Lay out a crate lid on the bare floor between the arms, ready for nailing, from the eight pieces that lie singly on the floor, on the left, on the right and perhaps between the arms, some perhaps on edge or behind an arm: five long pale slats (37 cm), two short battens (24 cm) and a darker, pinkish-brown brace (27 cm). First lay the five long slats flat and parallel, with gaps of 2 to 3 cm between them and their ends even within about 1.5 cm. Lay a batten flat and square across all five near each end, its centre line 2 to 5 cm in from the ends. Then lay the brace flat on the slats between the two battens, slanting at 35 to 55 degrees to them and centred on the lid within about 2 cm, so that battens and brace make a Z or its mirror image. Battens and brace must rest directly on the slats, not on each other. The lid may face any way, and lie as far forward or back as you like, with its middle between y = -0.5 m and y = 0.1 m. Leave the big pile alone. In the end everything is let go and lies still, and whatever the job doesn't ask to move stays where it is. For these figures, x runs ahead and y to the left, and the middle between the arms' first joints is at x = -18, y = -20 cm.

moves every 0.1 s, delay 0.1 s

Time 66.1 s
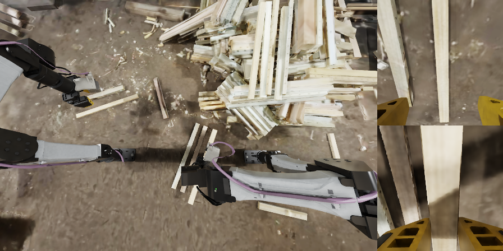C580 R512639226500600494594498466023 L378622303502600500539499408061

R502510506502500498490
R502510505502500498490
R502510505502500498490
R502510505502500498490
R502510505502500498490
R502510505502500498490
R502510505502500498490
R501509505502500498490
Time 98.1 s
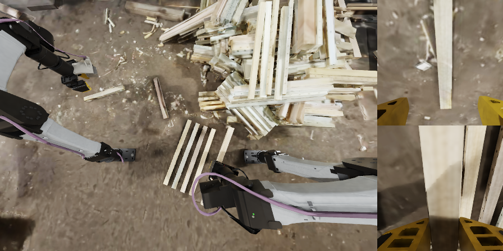C580 R533630226497599514406493534023 L370624323502600500537500407061

R493531493492499498490 L502501499
R493528494493499498490 L502501499
R494525495494499498490 L502500499
R495523496494499498490 L502500499
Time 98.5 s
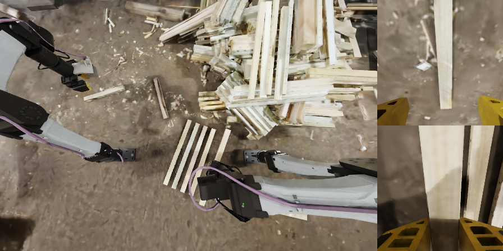C580 R532635224498600509406495535023 L370624323502600500537500407061

R496519497495499498490 L502501499
R498519498496499498490 L502501499
R498520498496499498490 L502500499
R499522498497499497490 L502500499
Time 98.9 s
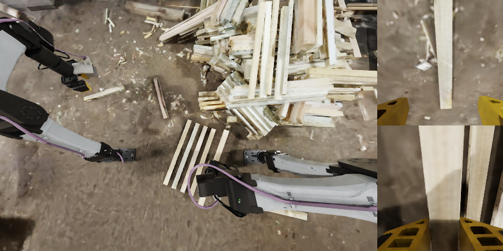C580 R532637224497600506406495535023 L370624323502600500537500407061

R499520498497499497490 L502501499
R498517499497499497490 L502501499
R499515499497499498490 L502500499
R499514499498499497490 L502501499
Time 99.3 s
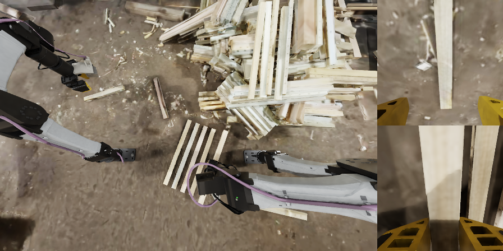C580 R531639224498600505406496535023 L370624323502600500537500407061

R500514499498498497490 L502500499
R500513499498498497490 L502501499
R500513499498498497490 L502500499
R500513499498499497490 L502500499
R500513499498499497490 L502501499
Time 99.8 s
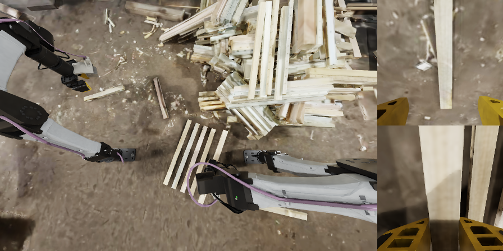C580 R531639224498600505406496535023 L370624323502600500537500407061

R500513499498499497490 L502500499
R500513499498499497490 L502500499
R500512499498499497490 L502500499
R500513499498499497490 L502500499
R500511499 L502500499
R500509499 L502501499
R501508499 L502500499
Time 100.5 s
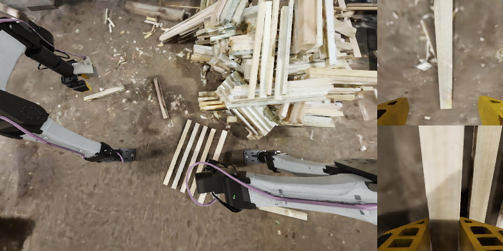C580 R531640224499600505406497535023 L370624323502600500536500407061

R501508500 L502501499
R501508500 L502501499
R501508500 L502500499
R501508500 L502501499
R501508500 L502500499
R501507499 L502500499
R500505499 L502500499
R499502499 L502500499
L502501499
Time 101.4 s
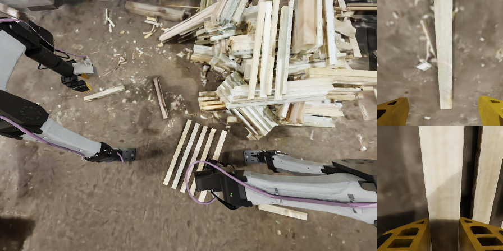C580 R532642224500600504406499534023 L370624323502600500536500407061

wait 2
R499509499 L501508498500499499491
R499517498 L501516497500499499491
R500522498 L502527497500499500495
R499522498 L500532499
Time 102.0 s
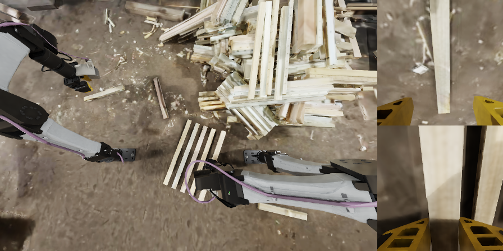C580 R532646224502600504406501534023 L371629322503600498536497407053

R496516498 L499534503503499501500
R495512498 L498532506504498501500
R495507498 L498523508505499501500
R497504499 L498521508504499501500
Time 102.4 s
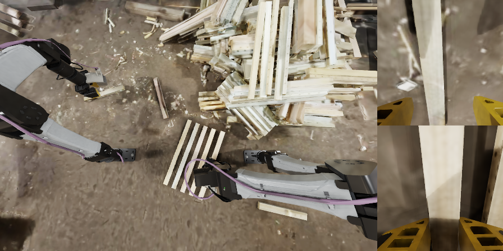C580 R532651223501600504406500534023 L371639320503600498536497407053

R498501499 L498520507503499501500
L499520505
L499515503
L499512502
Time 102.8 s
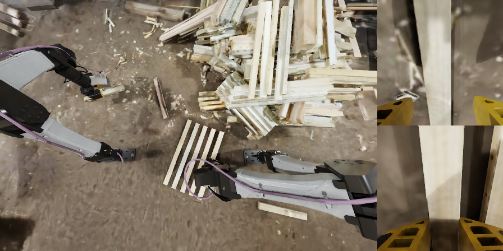C580 R531651223500600504406499534023 L371645321503600499537498407053

L499510502
L500511501
L500511500
L500512500
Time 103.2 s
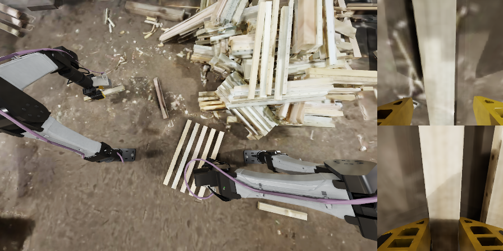C580 R531651223500600504406499534023 L371647322503600500537499407053

L500512500
L500510500
L500507500
L500504500
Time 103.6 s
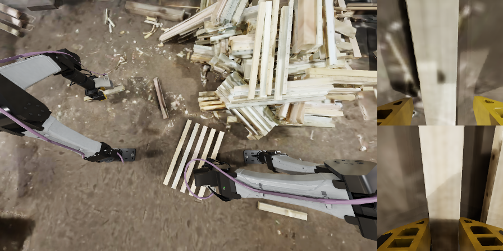C580 R531651223500600504406499534023 L371649322503600500537499407053

L500503500
L500503499
L500503499
L500503499
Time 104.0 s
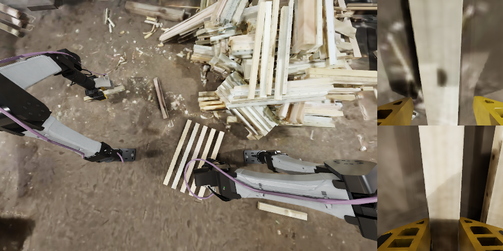C580 R531651223501600504406499534023 L371650322503600501537500407053

L500502499
L500502499
L500502499
L501502499
L500502499
L500502499
L500502499
L500502499
R500500500500499500514 L500502499500499500460
R500500500500499500510 L500501499500499500460
R500500500500499500507 L500501499500499500475
L500500499500499500487
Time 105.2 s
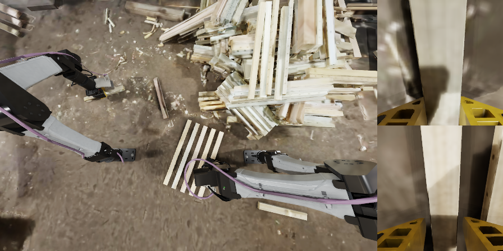C580 R531651223501600504406499534033 L371650322503600500537500407025

L500500499500499500487
L500500499500499500487
hold
R500494500 L500494499
R500488500 L500488499
R500475500 L501475499
R499462500 L501462499
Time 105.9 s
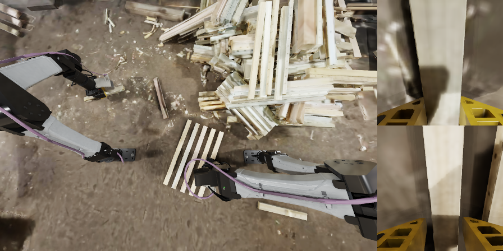C580 R532651224502600504406501534033 L371650321503600499538498407025

R500452504 L504450497
R506450509 L507443496503500501490
R510465508 L507452494503501501490
R510480506 L505465496
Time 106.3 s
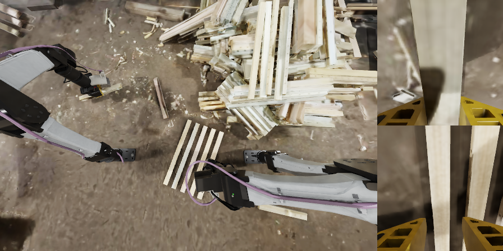C580 R531638225498600503406497534033 L371640320503600499539498408025

R507491503 L504477499
R504493502 L503483501
R501493501 L502484503503501501490
R500493501 L502484504503501501490
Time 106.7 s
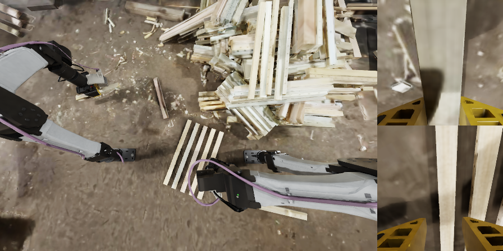C580 R533637225501600504406500534033 L372638319504600497539496408025

R499493501 L502484505504501501490
R498493501 L502484505504501501490
R498493501 L502484505504501501490
R498494501 L502484505504501501490
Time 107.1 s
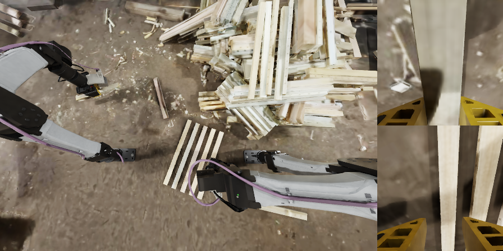C580 R534637225502600504406500533033 L372638319504600497540496408025

R498494501 L502484505504502501490
R498494501 L502484505504502501490
R498494501 L502484505504502501490
R498494501 L502484505504502501490
R501489502500501502529 L505479502504502501490
R504485504500501502529 L508475499504502501490
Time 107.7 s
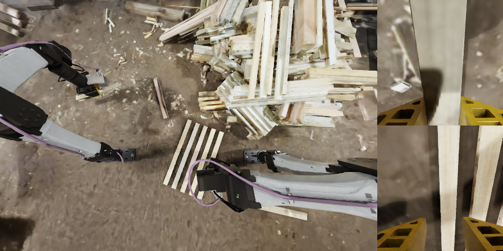C580 R534636225502600504406500533046 L373637319503600497539496408025

R511479503500504501516 L515472493503502501490
R518475500500507500500 L520474486
R526475494500512499500 L527478478500503500490
R532475489500516498500 L530483471498503500490
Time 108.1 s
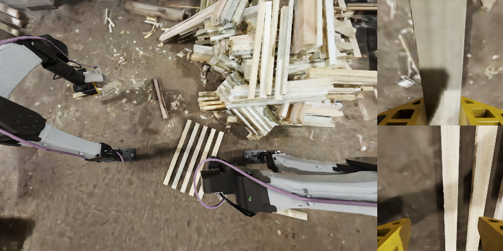C580 R537629226499600503407498538061 L378629317502600502536501407025

R536478483500520497500 L532489465496503500490
R538482480500522496500 L531493465496503500490
R539487478500524495500 L530495464497503500490
R540490478500526495500 L529496464498503500490
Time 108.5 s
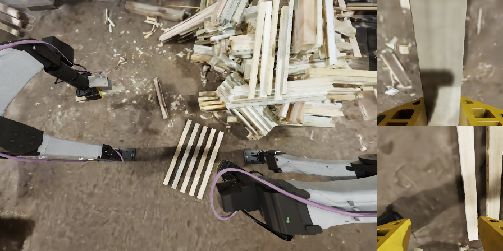C580 R547621219499600503414498551061 L389626307503600499531498405025

R540493477501527495500 L528496464498503501490
R540495476502528494500 L528497464498503501490
R538496475502528494500 L528498465499503502490
R536498475502529495500 L528499465499503502490
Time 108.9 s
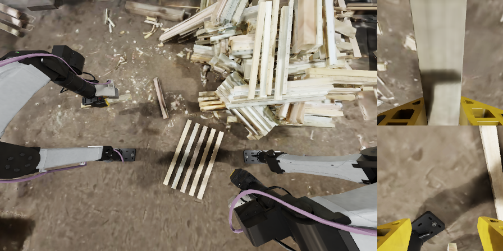C580 R558617210502600503426500567061 L400624297502600498524498403025

R535498475503529496500 L528499466499502502490
R534498474503529497500 L527499467499502503490
R533498474503529498500 L527501467499502503490
R531497474503529499500 L527502467499502503490
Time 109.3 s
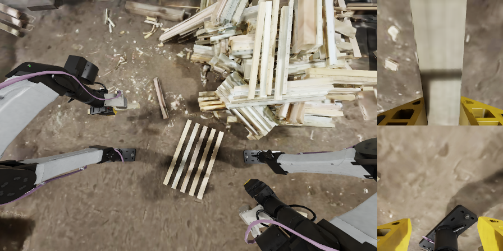C580 R568616200506600504440500580061 L411623287502600499517498401025

R530496474503529500500 L525503467499502503490
R529495474502529501500 L525503468499501503490
R528495473502529501500 L524504467499501503490
R527496472502529501500 L523504467499501503490
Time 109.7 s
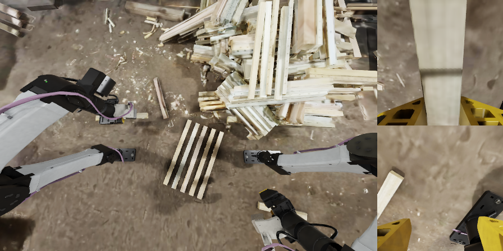C580 R579614191507600504457499590061 L422623276501600498509498400025

R527498471502529500500 L522504466499501503490
R527500470502529500500 L522504466499501503490
R527503470501530500500 L522503466500501503490
R526505468500530500500 L522503467500501503490
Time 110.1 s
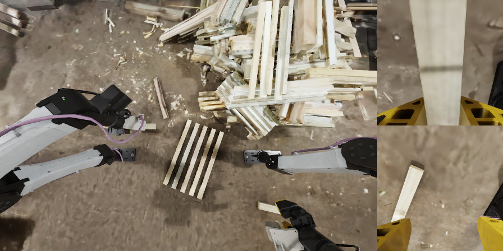C580 R589614182509599505477498597061 L431624265500600498501498400025

R525510466500530499500 L522502468500501502490
R524513465499530498500 L522501468500500502490
R521518467499528498500 L524500469500500502490
R518520470498525498500 L527499470500501502490
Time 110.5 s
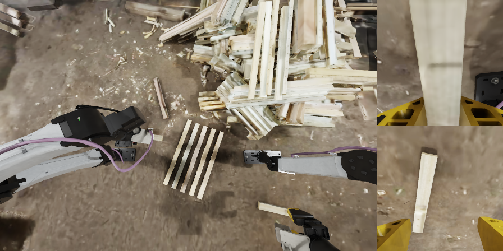C580 R597617173513599503500497600061 L439624254498600498493498400025

R513522477498520498500 L531497473501501501490
R510525483500516499500 L533495475501501500490
R505525490501511500500 L534495475501500500490
R503523492501507501500 L535495476501500500490
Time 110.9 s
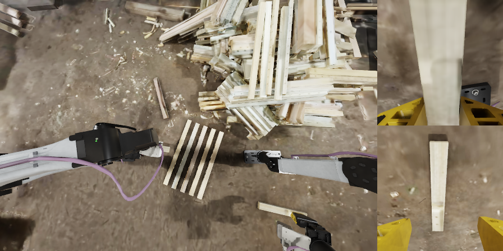C580 R601621168516599500515498599061 L449623244497600498487498401025

R500517494500505501500 L535497475501500499490
R500512495500503501500 L535498475502501499490
R500509496 L535499474502501499490
R499509498502502502500 L537500474502501498490
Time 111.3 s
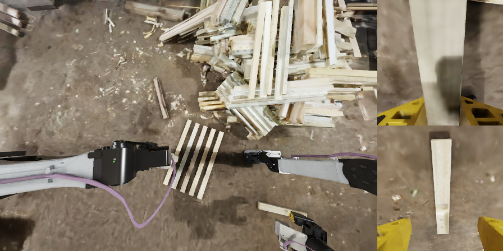C580 R601623167517599498518499598061 L460622234496600499482498402025

R499509499502502502500 L536502474502501498490
R499509500502501502500 L535503473501501498490
R499509500502501502500 L535505472501501498490
R499509500502501502500 L535507471501501498490
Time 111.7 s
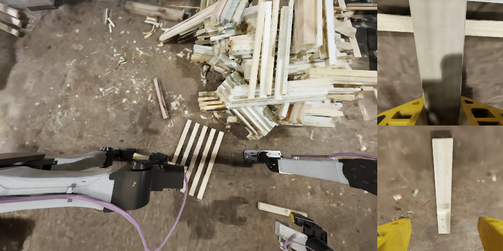C580 R601623167517599498518499598061 L469622225496600499478499403025

R499509500502501502500 L534509469501502497490
R499509500502501502500 L533511469501502497490
R499509500502501502500 L532512468501502497490
R499508500502501502500 L532514468501501497490
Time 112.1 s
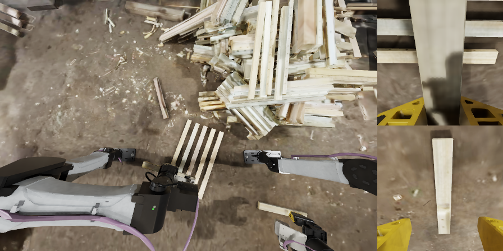C580 R601624167517599498518499598061 L478625214497600500473499404025

R499505500 L531516467501501497490
R498502500 L528517469501501497490
R497501500 L521514479
R497501500 L518513483
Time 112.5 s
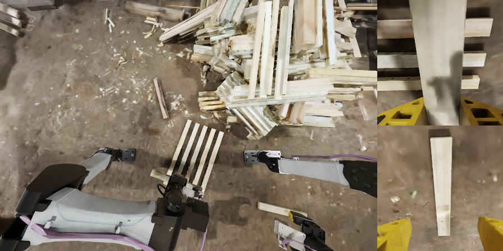C580 R601625167517599499519498598061 L485629204499600500470499405025

R497501500 L517512486501500498490
R497501500 L517513485
R497501500 L515514486
R497501501 L512514489501500498490
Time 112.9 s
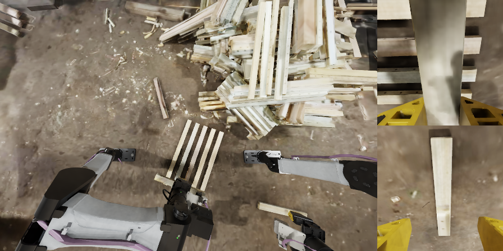C580 R601625167517599499519498598061 L488632199499600500469499405025

R497501501 L512512492
L512510493
L511509495
L510510496501501498490
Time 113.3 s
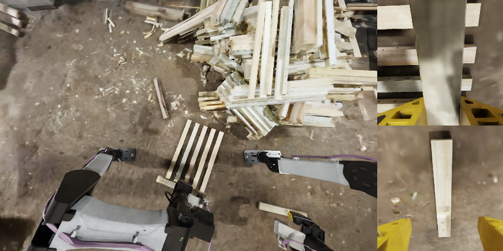C580 R601625167516599499519498598061 L489634197499600500469500405025

L509511496
L509512496
L508512497
L507510498
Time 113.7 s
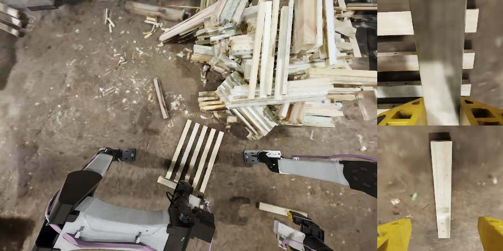C580 R601626167515599499519498598061 L490635196500600500469499405025

L506508499
L505507499
L505507500
L504507500
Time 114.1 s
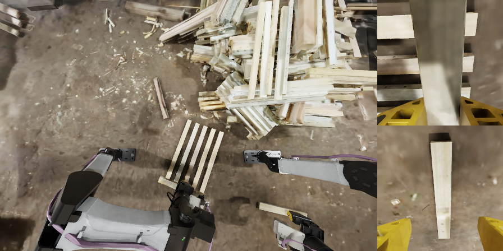C580 R601626167515599499519498598061 L491636196500600499469499405025

L504505501
L504505501
L504505501
L504505501
L504505501
L504505501
L504505501
L503504501
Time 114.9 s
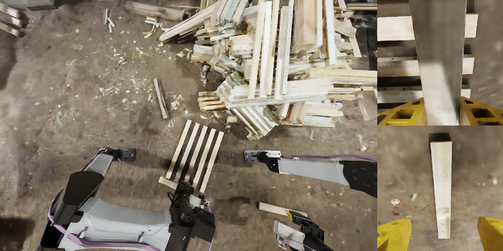C580 R601626167515599499519498598061 L491637196500600499469499405025

L503502501
L503502501
L503502501
L503502501
L503502501
L503502501
L503502501
L502501501
L502501501
L502500501
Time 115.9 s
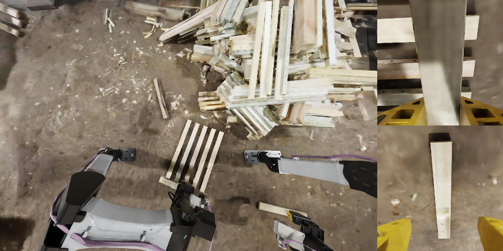C580 R601626167515599499519498598061 L491638196500600499469499405025

hold
hold
hold
hold
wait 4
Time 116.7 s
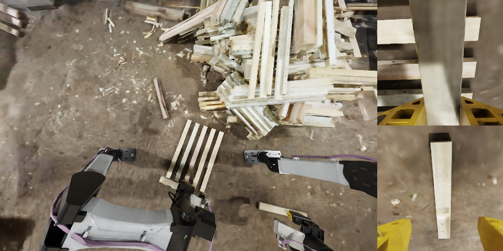C580 R601626167515599499519498598061 L492638196501600500469500405025

R504506499500500497500 L500508500
R508513498499500495500 L500516500
R513524497498500491500 L500522500
R517531494497499489500 L497526501
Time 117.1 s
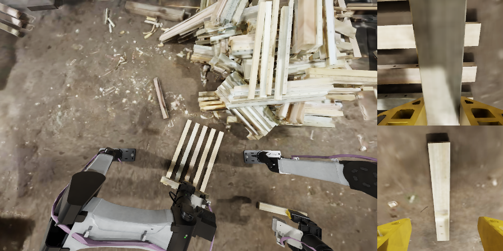C580 R602630168517599501519496598061 L493639196502600500469500405025

R516534491496499490500 L496524502
R514533488495499491500 L496519502
R510525487496499493500 L496513502
R507521488496499495500 L496509502
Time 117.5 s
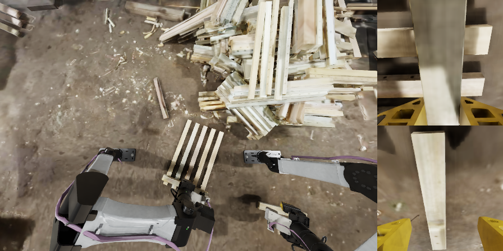C580 R605640169524597501519495598061 L493645196502600500469500405025

R505518489496499496500 L495507502
R504518492497499497500 L494507503
R504514494498499498500 L493507503
R504511494 L494505503
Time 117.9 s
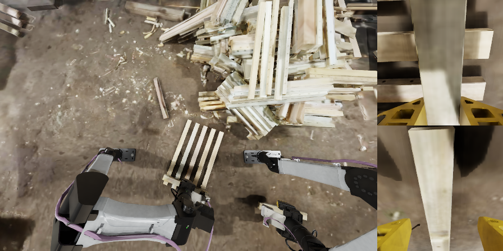C580 R605645168526597499519497598061 L493646196502600500469500405025

R503510494 L496503502
R503511496 L496503502
R503511497 L496503502
R503511498 L496503502
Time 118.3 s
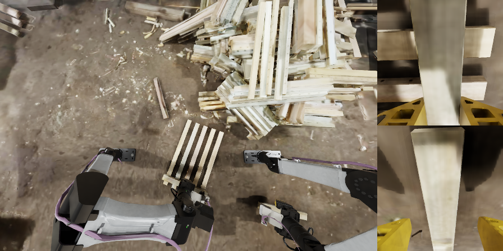C580 R605648167526597497519498598061 L493646196502600500469500405025

R503511497 L496503502
R503509497 L496503502
R503506497 L497502501
R503504498 L498501501
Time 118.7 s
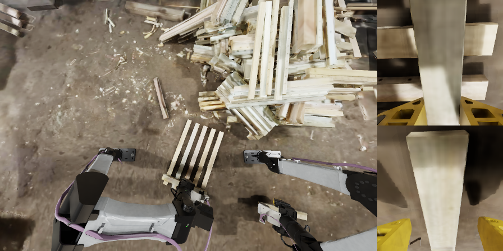C580 R605650167526597497519498598061 L492646196501600500469500405025

R503503499
R503503499
R503503499
R503503499
R503503499
R503503500
R503503500
R503502500
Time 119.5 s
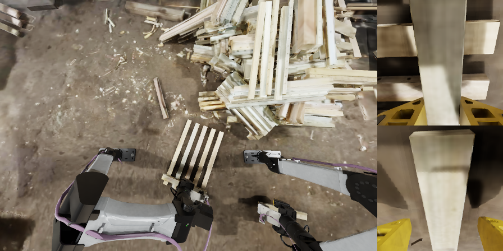C580 R605650166526597497519498598061 L492646196501600500469501405025

R503501500
R503501500
R503501500
R503501500
R503504500500500498460 L500500500500500500514
R502506500500500498460 L500500500500500500510
R502506500500500499473 L500500500500500500507
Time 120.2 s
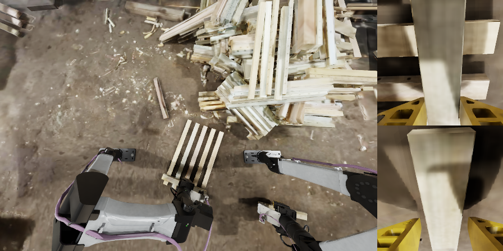C580 R606650166527596497519498598030 L492646196501600500469501405035

R501505500501500499486
R501505501501500499487 L500494500
R501505502501500499487 L500488500
R501505502 L500475500
R501505502 L502462500
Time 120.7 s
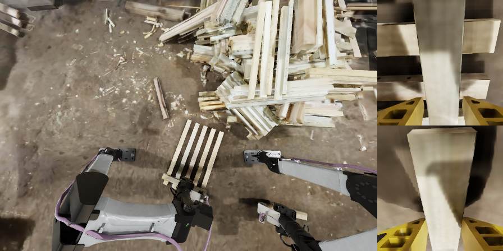C580 R606650166527596497519498598030 L491646196499600501469501405034

R501499502 L502452504
R501493502 L499448510
R501493501 L496458510
R501482500 L497468508
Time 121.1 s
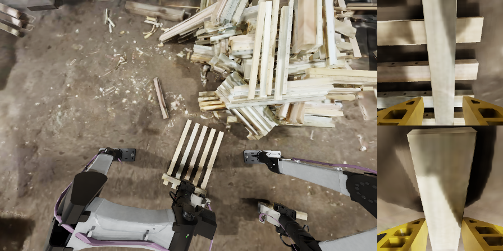C580 R606650166527596497519498598030 L491636197499600501468501405034

R501474501 L499478505
R500468500 L500484502
R498467499 L502484501499500496500
R497470501 L503484501499500496500
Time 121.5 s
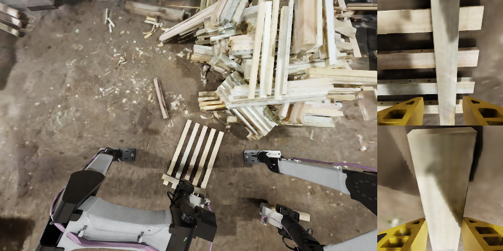C580 R606645166527596498519497598030 L490635198498600501468501405034

R497475503 L503484500499500496500
R496478503 L503484500499500496500
R496479501 L504484501499500496500
R496478500 L504484500499500496500
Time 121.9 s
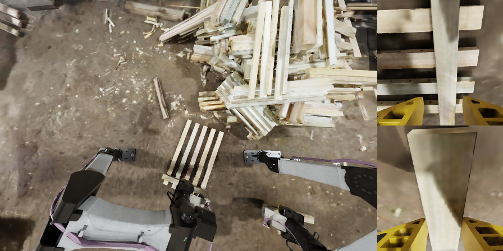C580 R605642168527596499519495598030 L490635198498600501468501405034

R496478499497498500490 L504484500499500496500
R496478499497498500490 L504484500499500495500
R498482499497498500490 L504484500498500495500
R498485498 L504484500498500495500
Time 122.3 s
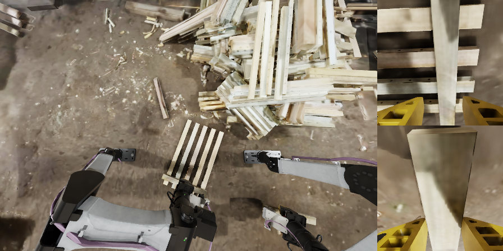C580 R604639168527596500519495598030 L490635198497600502468501405034

R499487498 L504484500498500495500
R499487497497499500490 L504484500499500496500
R499487496497499500490 L504485500499500496500
R499487496497499500490 L504486500499500496500
